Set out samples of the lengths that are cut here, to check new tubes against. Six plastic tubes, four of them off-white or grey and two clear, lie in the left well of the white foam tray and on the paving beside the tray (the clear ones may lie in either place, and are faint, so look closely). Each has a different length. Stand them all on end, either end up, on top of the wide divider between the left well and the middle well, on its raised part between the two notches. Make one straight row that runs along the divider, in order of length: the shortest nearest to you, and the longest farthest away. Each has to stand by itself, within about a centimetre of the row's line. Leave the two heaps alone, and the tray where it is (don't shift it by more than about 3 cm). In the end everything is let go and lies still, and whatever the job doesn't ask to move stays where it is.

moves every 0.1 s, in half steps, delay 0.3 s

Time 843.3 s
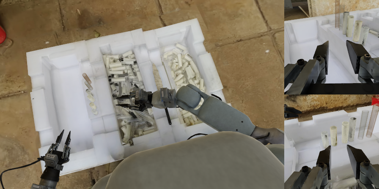C574 R468728310406533502502500600026e611687255 L416732280520515597598500479027e408648154

hold
hold
hold
hold
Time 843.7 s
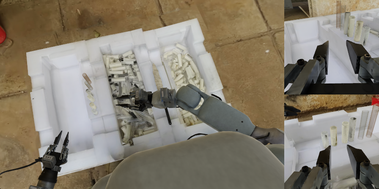C574 R468728310406533502502500600026e611687255 L414732279520515597598500479027e410648152

hold
hold
hold
hold
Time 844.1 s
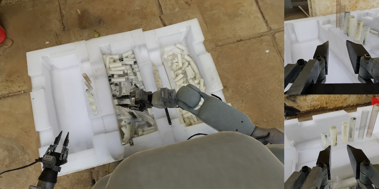C574 R468728310406533502502500600026e611687255 L415732279521516597598500479027e410648152

hold
hold
hold
hold
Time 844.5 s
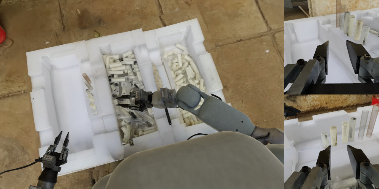C574 R468728310406533502502500600026e611687255 L415732279521516597598500479027e410648152

hold
hold
hold
hold
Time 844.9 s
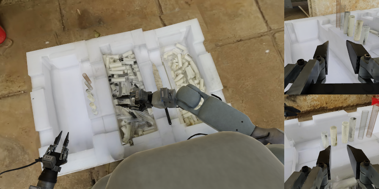C574 R468728310406533502502500600026e611687255 L415732279521516597598500479027e410648152

done
